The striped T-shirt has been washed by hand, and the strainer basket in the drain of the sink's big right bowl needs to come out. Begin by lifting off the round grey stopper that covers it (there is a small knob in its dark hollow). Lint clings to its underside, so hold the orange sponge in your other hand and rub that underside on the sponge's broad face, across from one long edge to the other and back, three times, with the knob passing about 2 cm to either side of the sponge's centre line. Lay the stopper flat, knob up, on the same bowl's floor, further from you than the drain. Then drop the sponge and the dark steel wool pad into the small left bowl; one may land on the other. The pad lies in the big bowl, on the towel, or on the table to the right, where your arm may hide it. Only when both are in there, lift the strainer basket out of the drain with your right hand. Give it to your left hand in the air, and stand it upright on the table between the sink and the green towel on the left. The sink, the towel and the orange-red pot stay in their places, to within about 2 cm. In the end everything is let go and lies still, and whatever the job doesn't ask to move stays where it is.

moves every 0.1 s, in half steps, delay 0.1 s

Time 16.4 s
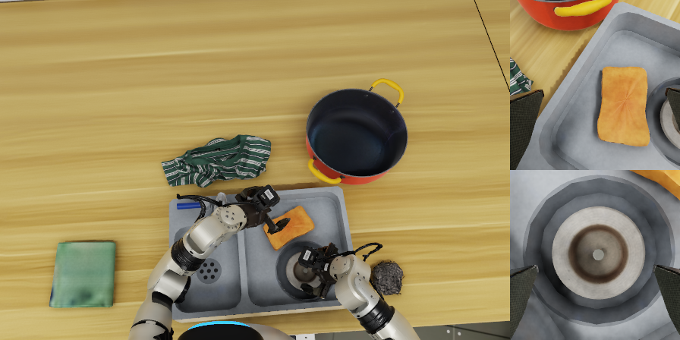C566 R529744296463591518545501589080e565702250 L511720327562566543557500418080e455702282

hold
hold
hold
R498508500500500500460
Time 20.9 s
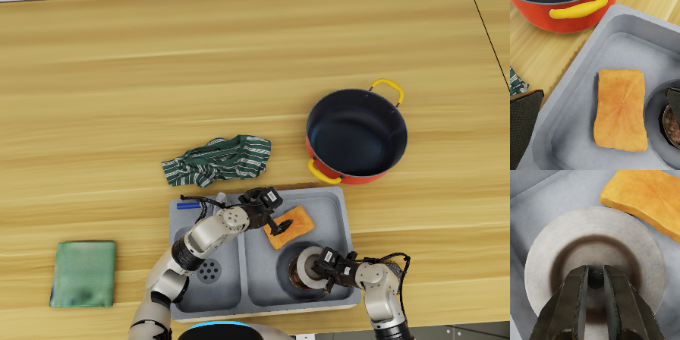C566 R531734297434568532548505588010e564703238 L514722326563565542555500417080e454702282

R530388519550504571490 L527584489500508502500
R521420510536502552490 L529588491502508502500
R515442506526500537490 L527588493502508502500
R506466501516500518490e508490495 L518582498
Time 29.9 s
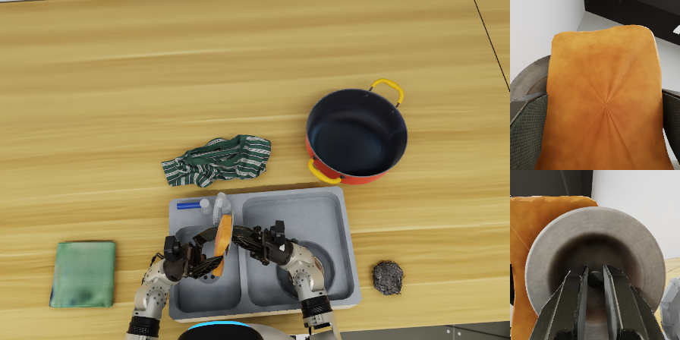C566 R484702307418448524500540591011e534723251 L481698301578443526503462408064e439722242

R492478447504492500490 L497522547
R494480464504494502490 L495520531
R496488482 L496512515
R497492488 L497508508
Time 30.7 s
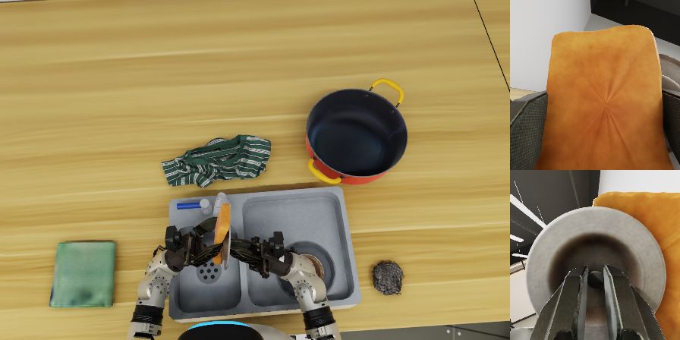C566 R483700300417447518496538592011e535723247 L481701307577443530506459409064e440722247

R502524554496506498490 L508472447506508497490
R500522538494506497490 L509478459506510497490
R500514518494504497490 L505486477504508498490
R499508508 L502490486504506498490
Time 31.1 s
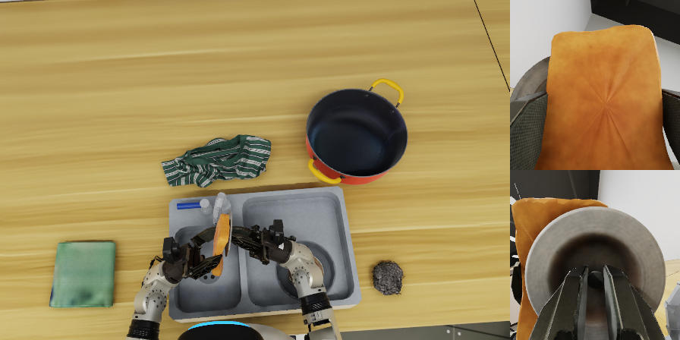C566 R483702307418446518496538592011e534723253 L481698300577444531507460409064e439722240

R499500492 L502498504502504498490
R498494480 L502506518
R498484460 L500514536
R496476442 L498522555
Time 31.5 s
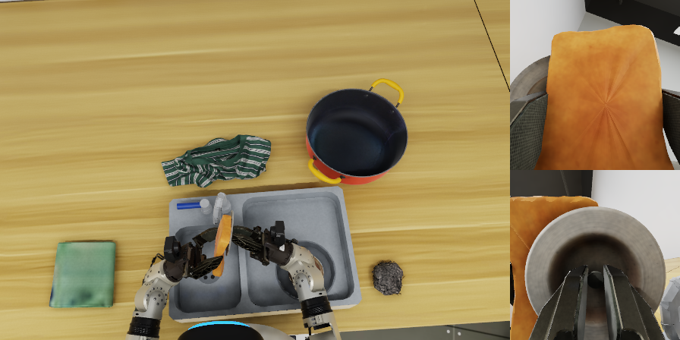C566 R484702307418448523500540592011e534723251 L481698301577442527503462408064e439722242

R494478448504492500490 L497522547
R494480464504492502490 L495520531
R496488482 L498512514
R497492488 L499508510
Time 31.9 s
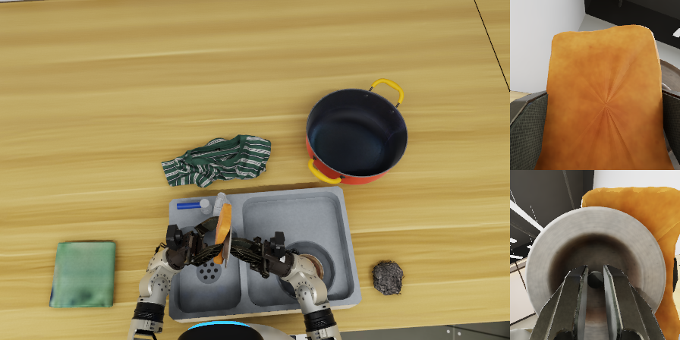C566 R483700301417449522499540592011e535723246 L481700306577442527503461408064e441722248

R498500502 L499498494
R498506516 L498492482
R498514532 L500484464
R500520550 L503476451
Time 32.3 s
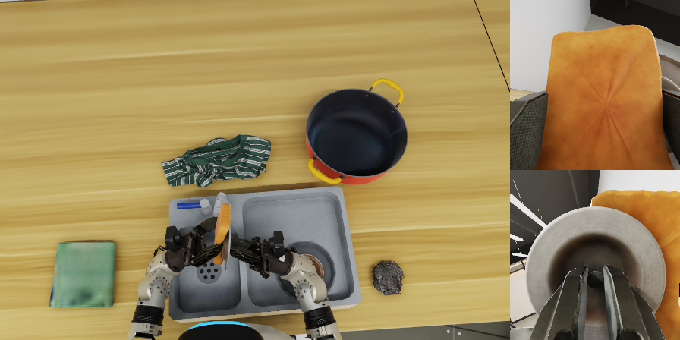C566 R483700300417448518496538592011e535723247 L481701307576443530506460409064e441722247

R501520548496508498490 L507476451506510497490
R502518536494508497490 L508478461506512497490
R500512518496504496490 L505486477504510498490
R499508510 L502490486504506498490
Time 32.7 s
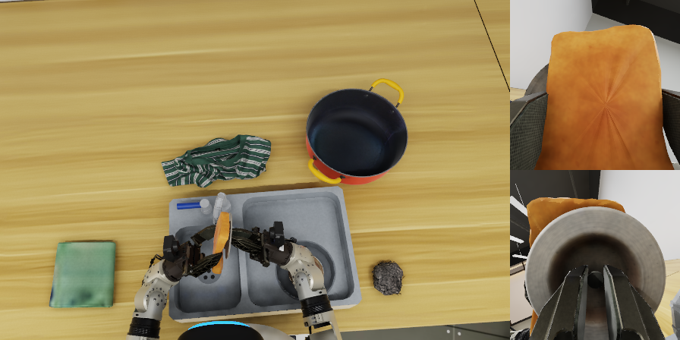C566 R483702306418446518495538592011e534723252 L481699302577444531508460409064e440722241

R499506506 L501494490502504498490
R499504506 L501494492
R499504506 L501494492
R498504504 L501494492
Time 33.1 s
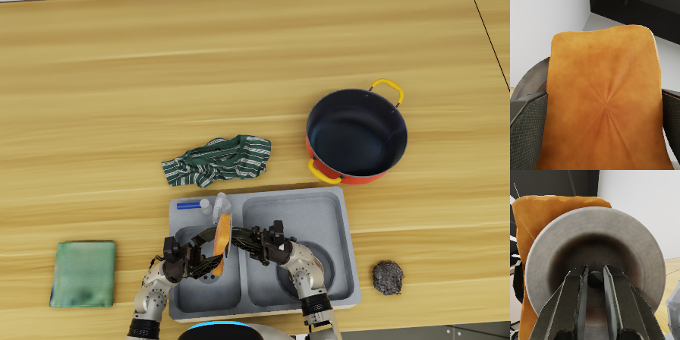C566 R483702307417447518496538592011e534723253 L481699300577444530507460409064e439722240

R500502504 L501494494
L501496494
L500498496
hold
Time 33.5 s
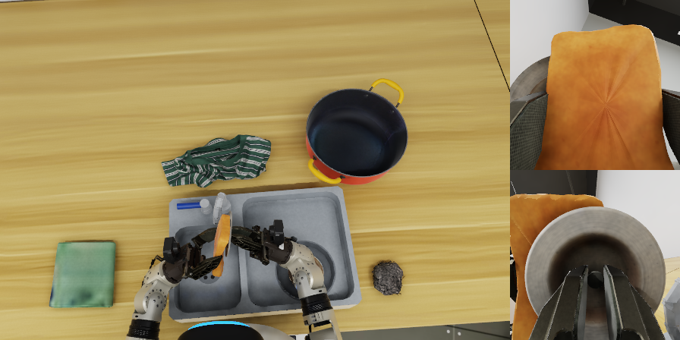C566 R483703307417447519497539592011e534723253 L481698300577443529506460408064e439722240

hold
hold
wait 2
R506500499 L492498501
R514502498 L486498502
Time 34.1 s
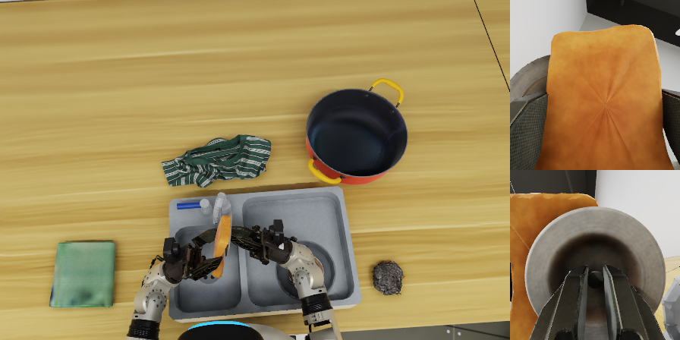C566 R483703307417448520497539592010e534722253 L481698299577443528504460408064e439722240

R528506499500500500490 L472498503500498502490
R542508499500502498490 L458500507499496506490
R557516504494504485490 L455518509493486525490
R565524509491506471490 L460534506488480540490
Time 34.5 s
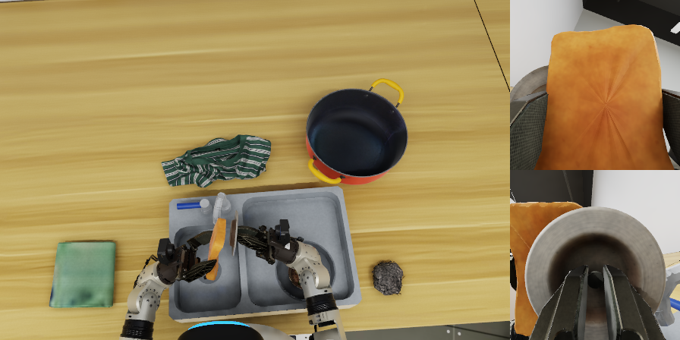C566 R487705308415451521500541591010e538722253 L478698298580445526503460408064e436720239

R570536518486510447490 L476556503485472562490
R573546526482514432490 L490572501483468580490
R576554532479516418490 L496582500482468593490
R574560534476518412490 L496584502482466595490
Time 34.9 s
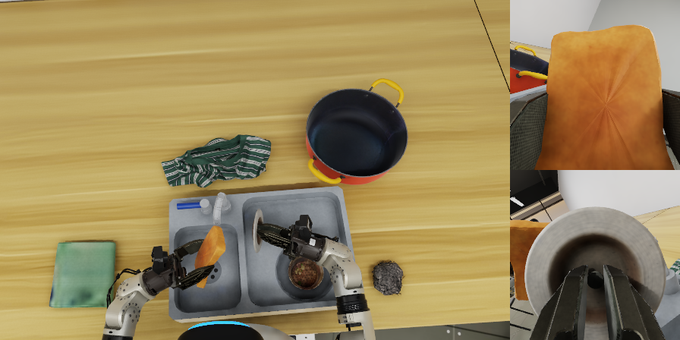C566 R500714312406487531522546586011e550716253 L475708296589481540529456415064e428715232

R574558536476518414490 L487584510483466597490
R572556534476518416490 L478582517483466597490
R574558534477518418490 L468580524482466595490
R576564530475518418490 L463580526482468589490
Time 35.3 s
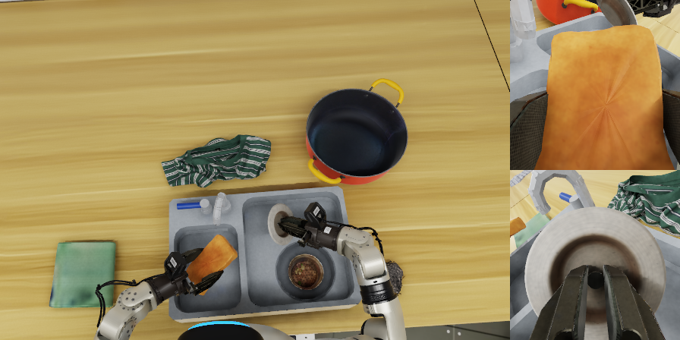C566 R512724319417542538554536576010e560706259 L476723297577536553563474427064e422709231

R586572533474520416490 L464584524484472572490e500506568
R594580534474520412490 L468588520486478556490e510510553
R590586530478518426490 L476584517489484531490
R581588523481516438490 L478576523496486519490
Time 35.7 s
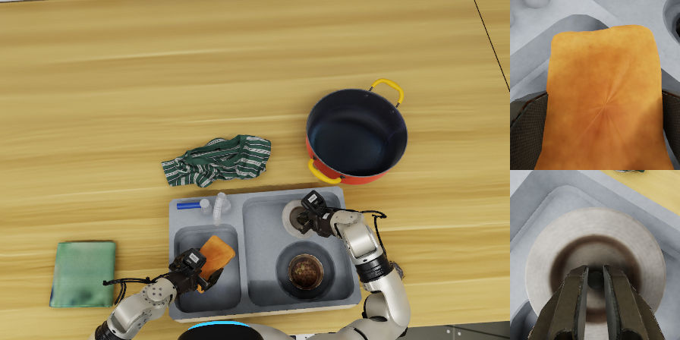C566 R525736325453580536573513567010e560699269 L473736299551566554576495435064e422711242

R554578512488512463490 L477552529503488510490
R533562508494508479490 L483534526507492505490
R517540508499504494490 L482516522506492503490
R511528507 L482506518506492503490
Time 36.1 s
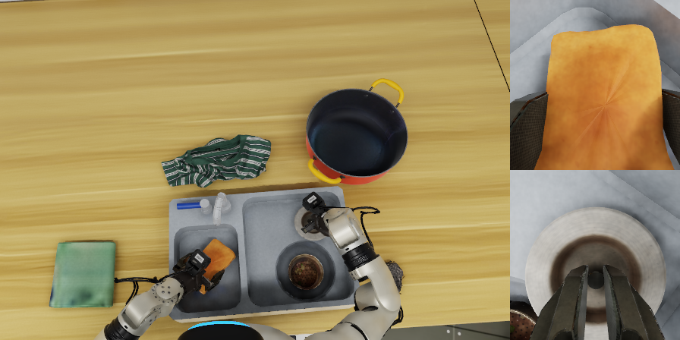C566 R533750327474592531578501562010e556699274 L473745300547570554577497436064e423712242

R509514505 L482500516505492506490
R504508504 L482498516505492506490
R504504502500502502516 L482498516505492506490
R504502500500502500516 L484496518506492503490
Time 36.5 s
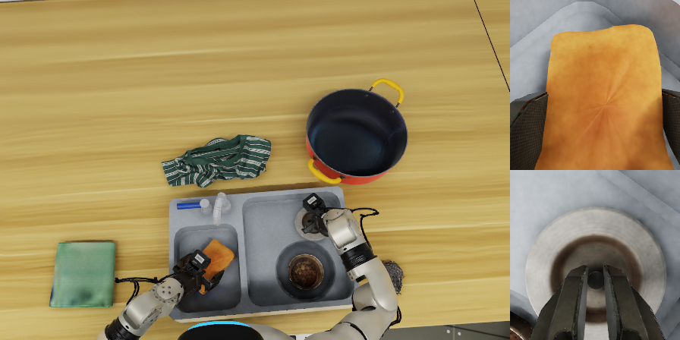C566 R534753328475591532578500562012e555700274 L472746300547571553577497437064e423712242

R504502498498502500512 L488496515506494501490
R506500499 L489498513504496502490
R506500499 L493500507
R506500499 L496500502
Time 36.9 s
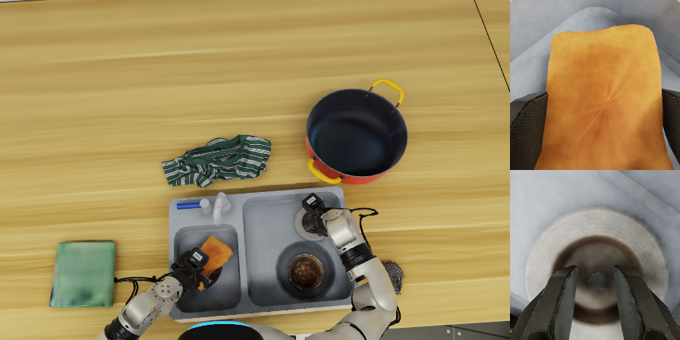C566 R533753328474591532578500563025e555700274 L471746302545569556579499438064e423712242

R506500499
R504500500
hold
hold
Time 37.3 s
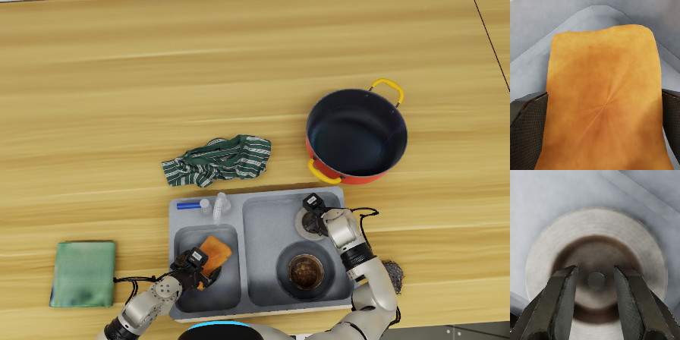C566 R534753328474591531578501562025e555700274 L471746302544570557579499439064e423712242

hold
hold
R502490500 L500500500500500500517
R502480500 L500500500500500500517
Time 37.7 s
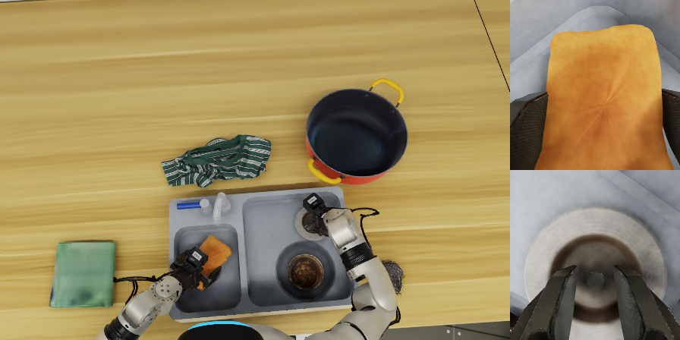C566 R534753328475592531579501562025e555700274 L471746302544570557579499439064e423712242

R507452491502502502500 L500500500500500500514
R511422491504504504500
R529408473507510505540 L500490498
R546408459507516505540 L498478496
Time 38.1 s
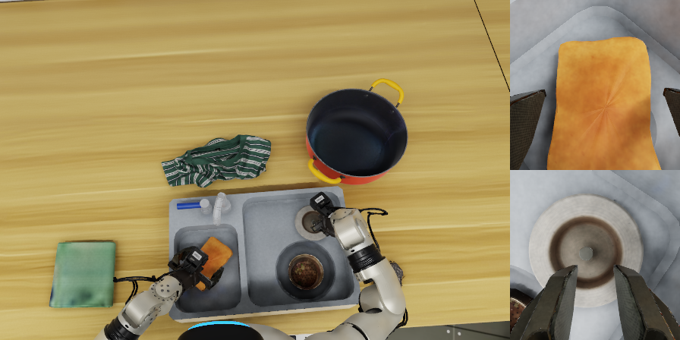C566 R539745325478592532581500559032e559697271 L471746302544569557579500439078e423712243

R568420440509524507540 L491456491
R583432432511528509522 L484438486498504500500
R592456427515530508510 L464426482496512500500
R593470435519530506500e533472382 L445422478494520503500
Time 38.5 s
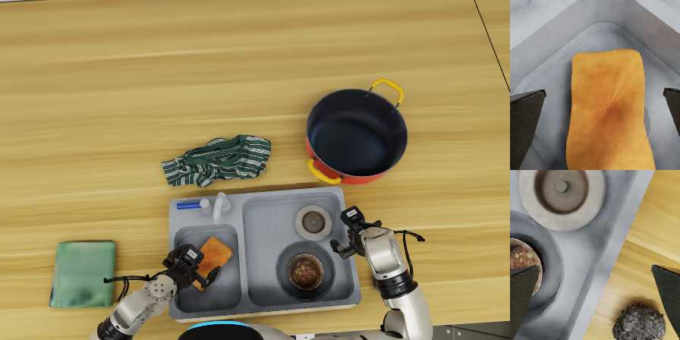C566 R554736311483592535590501543078e567693258 L468737302544569557578501438078e420708243

R589494448521528506500e516480390 L419430477492530503500e432386469
R586508458523526505500 L407436478492536503500e444374452
R579534469523524504500 L406444490494536501500
R579552469518522500500 L412444504502532502500
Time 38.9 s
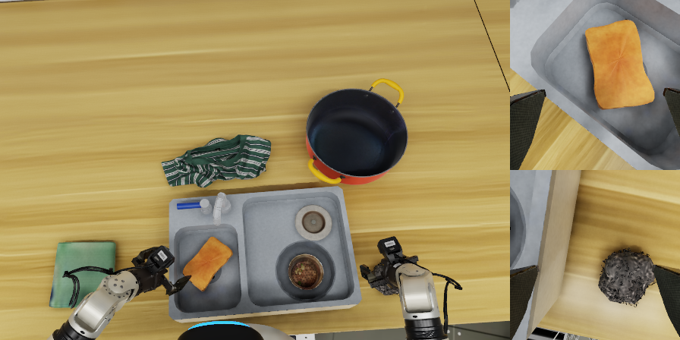C566 R570739297487590542597502525079e570691239 L454727296551575542565497424078e411692238

R556542480514514498500 L430458508504522502500
R541530485508510497500 L444470506504514504500
R517516494 L469482508504506504500
R508508497 L479492506
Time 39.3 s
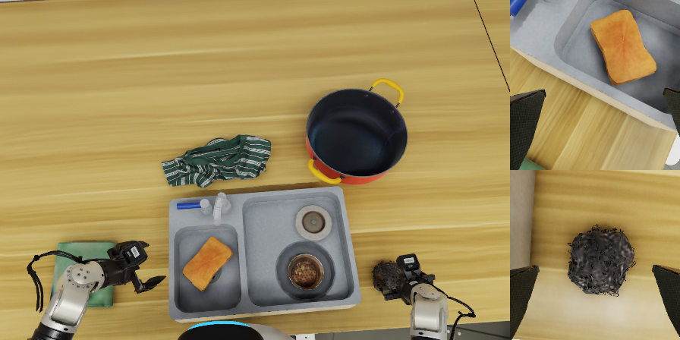C566 R580746293492587549599500515079e568694232 L444721295557574534554498416078e409684235

L487496506
L488498503
L488498503
L489498505
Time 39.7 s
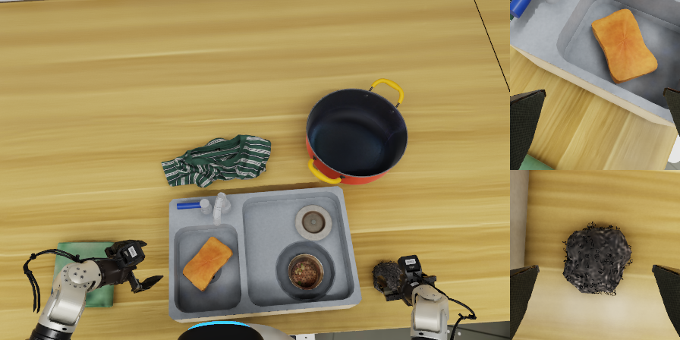C566 R581747293493587549599500515079e568694232 L444720295557574534553499415078e409683235

L492500505
L496500502
hold
hold
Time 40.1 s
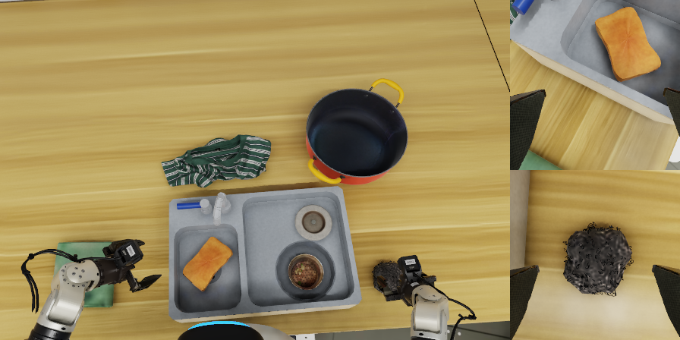C566 R581747293493587549599500515079e568695231 L443720296556575535554499416078e409683235

R498506500500506500500
R498514500500514502500
R498528504500526502500
R497538508500532500500
R495552509500530500500
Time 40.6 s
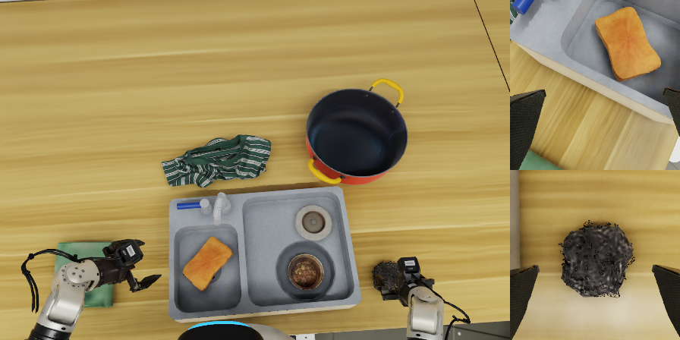C566 R581750293498586550600500504079e566698232 L443720296556575535554499416078e409683235

R497562506498526498500
R503560506498516498500
R505552508500506496500
R504538504
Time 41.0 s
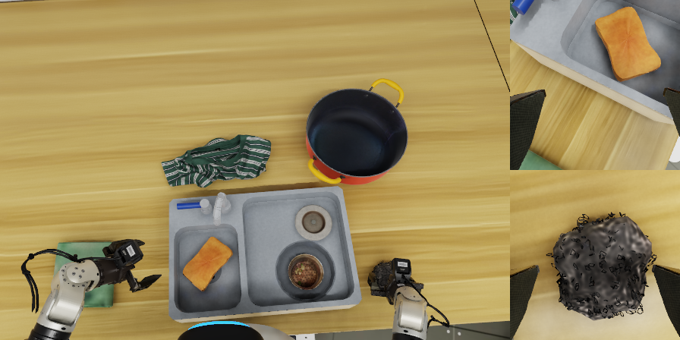C566 R580759294504587550599502490079e562705234 L443720296556575535554499416078e409683235

R500530504
R498518504
R496512504
R496506504
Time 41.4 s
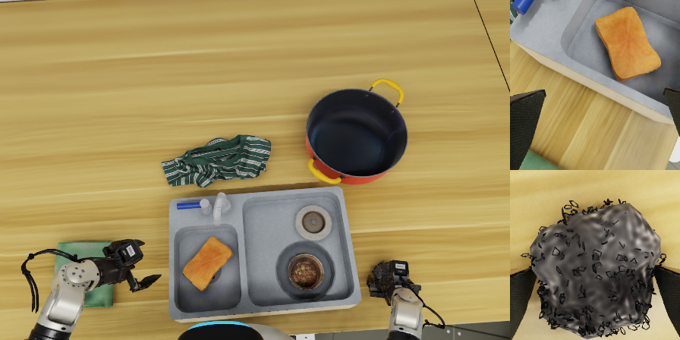C566 R581766294506587550599500489079e561707235 L443720296556575535554499416078e409683235

R496502504
R496500504500498500460
R495498507500498500460
R496498504500498500460
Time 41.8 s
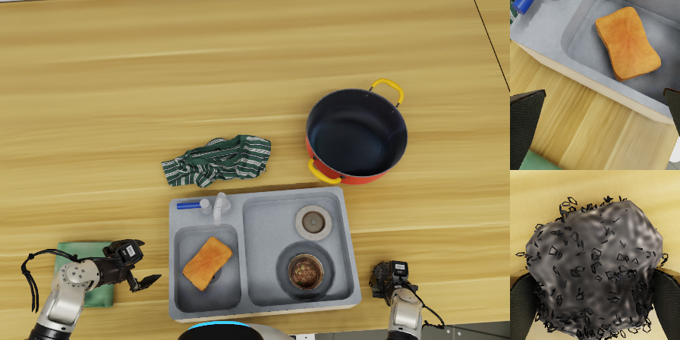C566 R581766294506587550599500489066e560708235 L443720296556575535554499416078e409683235

R496498504500498500460
R496500504500498500460
R498498504500500500460
hold
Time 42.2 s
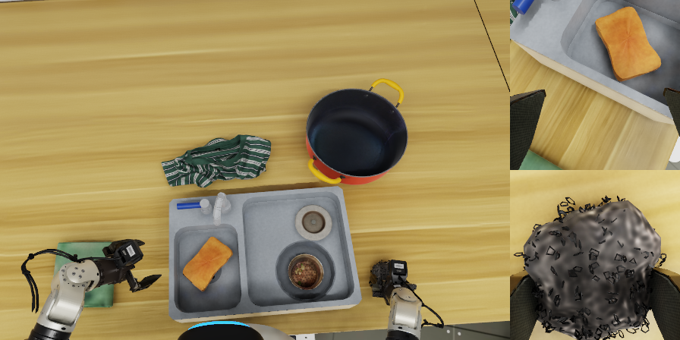C566 R580766294505587550599500489063e560708235 L443720296556575535554499416078e409683235

hold
hold
hold
R502484502504500500490
R502468502508500499490
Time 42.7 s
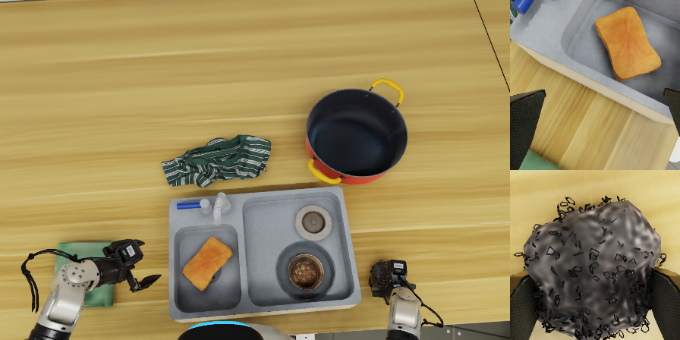C566 R580766294505587549599500490063e561707235 L443720296556575535554499416078e409683235

R502430502516500498490
R502400504522500498490
R491374509530496499490
R479364512536490500490
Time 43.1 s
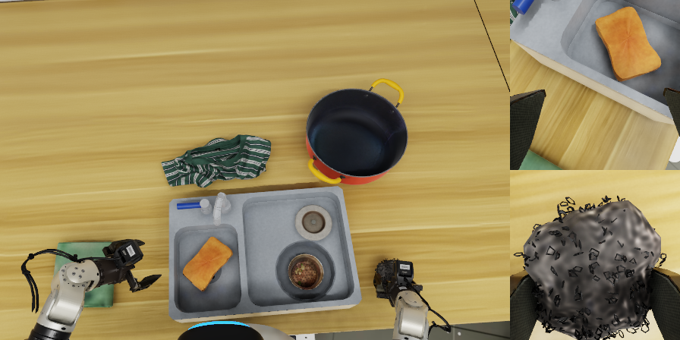C566 R581754294506582557599500490063e561705230 L443720296556575535554499416078e409683235

R446376518542478501490
R416394522544466501490
R382424525541454503490
R362448524534444502490
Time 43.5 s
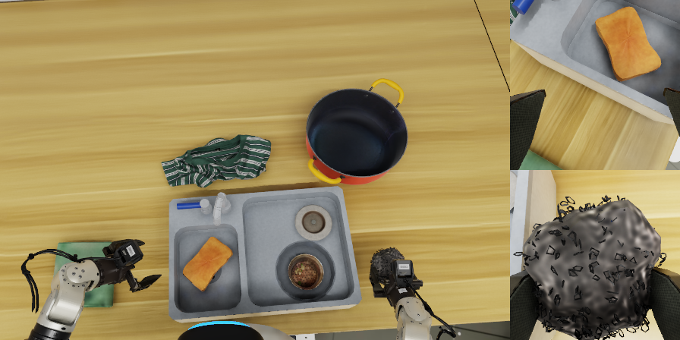C566 R570735297496567574600501504063e560701222 L443720296556575535554499416078e409683235

R345474517521440504490
R338492512510440501490
R330500509502438502490
R324504508500434500490
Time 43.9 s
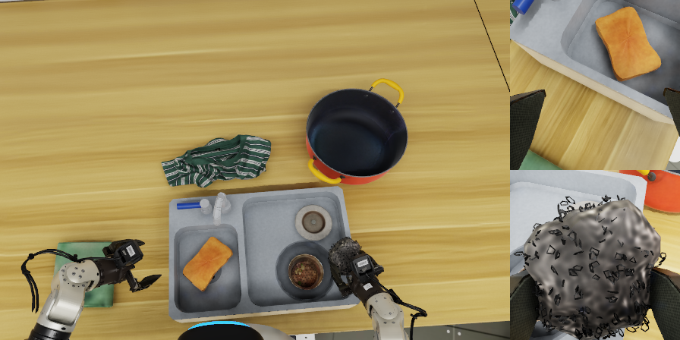C566 R544729301468557576592499540063e559703223 L443720296556575535554499416078e409683235

R329512497494436501490
R336518488492438499490
R344526469487440493490
R348530453485440488490e479522619
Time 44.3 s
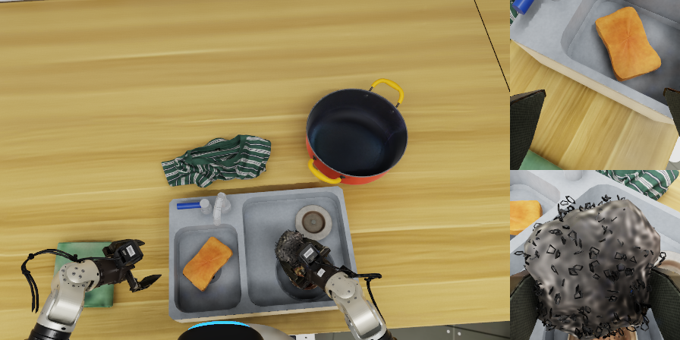C566 R514728304442556559570497572063e561707240 L443720296556575535554499416078e409683235

R355538432482442480490e457524620
R360544415477440478490
R384558416479450476490
R411570427481460474490
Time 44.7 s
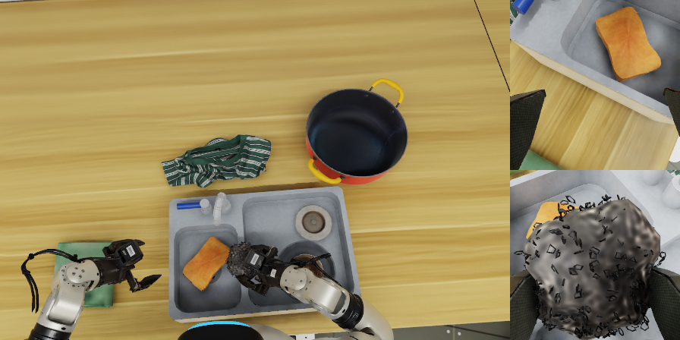C566 R488731296431564533541497591063e553711260 L443720296556575535554499416078e409683235

R446576450485476476490
R467574472492486481490e474502521
R484558484496494486490e493496511
R487540487497496494490
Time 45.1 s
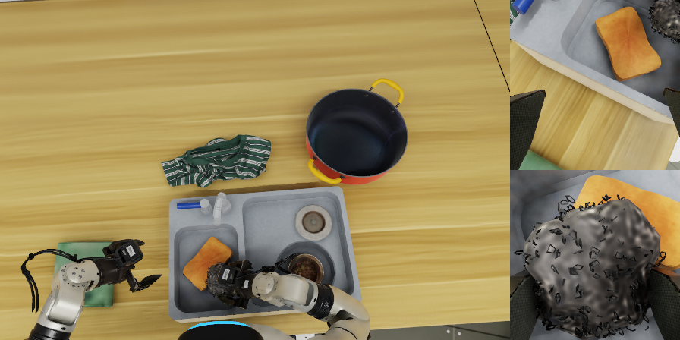C566 R479742289436574519528500596063e545714267 L443720296556575535554499416078e409683235

R489518491
R495510494
R498506496
R500504496
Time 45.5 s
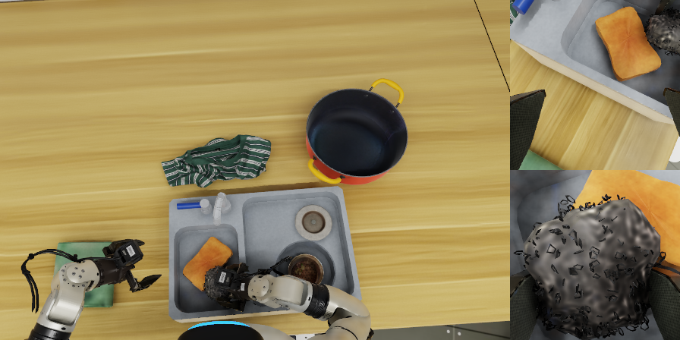C566 R477746287437576517527501596063e545714268 L443720296556575535554499416078e409683235

R500504498
R500504498
R500504498
hold
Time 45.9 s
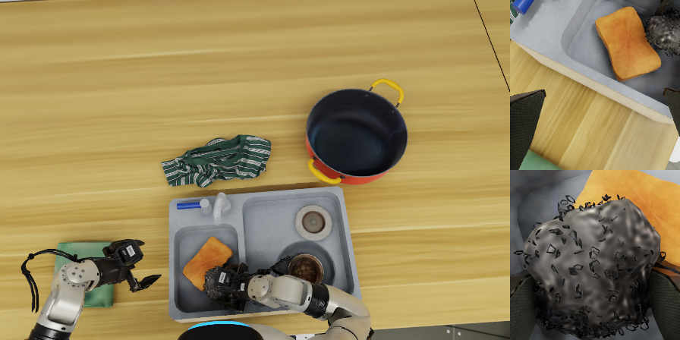C566 R477747287437576517527500596063e545714268 L443720296556575535554499416078e409683235

hold
hold
R500502498500500498518
R500502498500500498518
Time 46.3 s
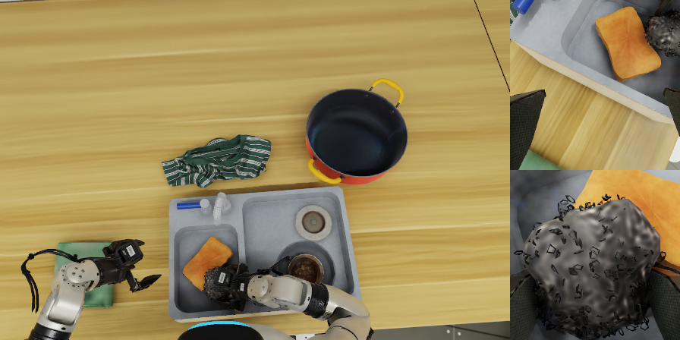C566 R477747287437576517526500596064e544714268 L443720296556575535554499416078e409683235

R500500500500500500514
hold
hold
hold
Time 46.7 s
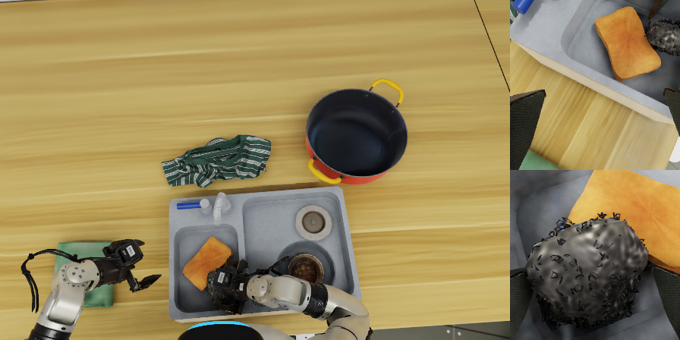C566 R476747288437576518527500596078e544714268 L443720296556575535554499416078e409683235

hold
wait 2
R504490500
R506476499
R514456500500500498460
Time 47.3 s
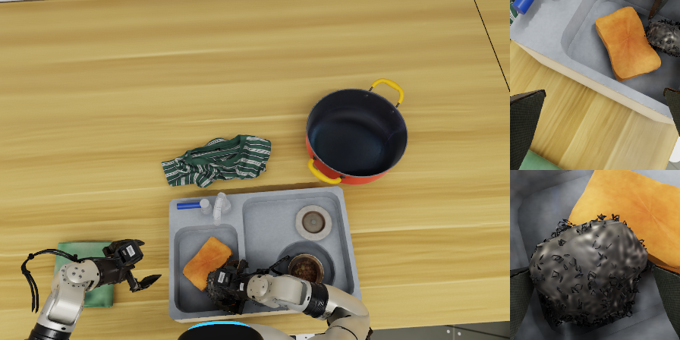C566 R477746287437576517526501597078e544714268 L443720296556575535554499416078e409683235

R521440508500500498460
R545434521500500498460
R566436533498500498478e552444532
R589458540495500494491e597406521
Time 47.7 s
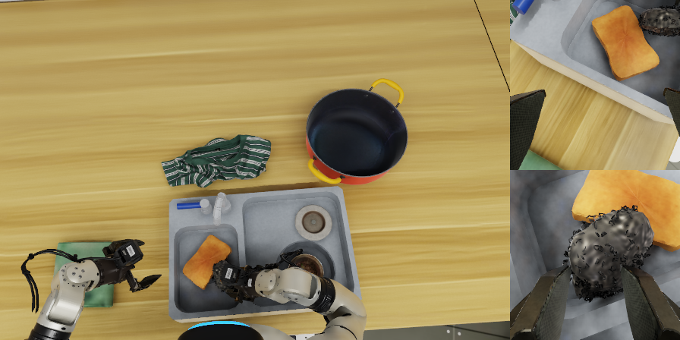C566 R485739288442580514526502596030e545711270 L443720296556575535554499416078e409683235

R589470538492498497500
R589482542490496499500
R594488552494496499500
R599504557496494496500
